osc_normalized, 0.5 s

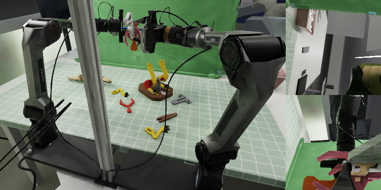R 283 27 368, 33 94 -4, 7 2 100, 56. L 467 92 339, 48 -87 -8, 12 -3 99, 24. Camera -390 -207 531, 81 25 -54, 29 -96 0

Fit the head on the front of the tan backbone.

[-0.001, 0.029, 0.000, 0.058, 0.019, 0.090, 0.71, 0.002, 0.005, 0.000, -0.001, 0.001, 0.002, 1.00]
